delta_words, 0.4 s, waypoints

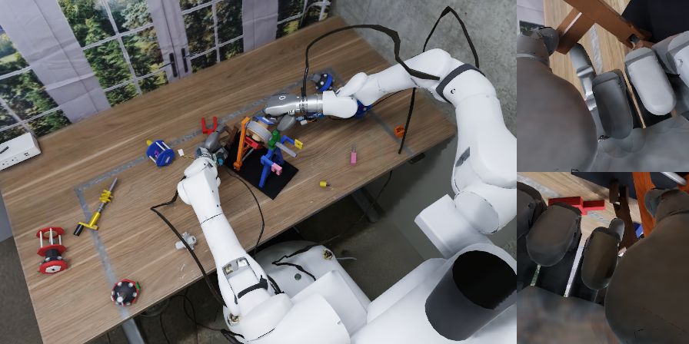R 13 999 722, -47 86 -20, 73 26 -63, 27, tips -58 -135 235, -56 -171 236, -24 -130 145, -1 -129 144, 15 -131 138. L -111 988 729, 62 0 78, -24 95 19, 13, tips -51 157 218, -52 179 219, -26 152 124, -7 162 127, 13 158 114. Camera 1093, 0 87 50, 100 0 0

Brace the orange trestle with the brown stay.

R right 0 open 2t500500500i500500500r500500500 L left 2 down 10 away 2 tipaway 0 close 13t500500500i500500500
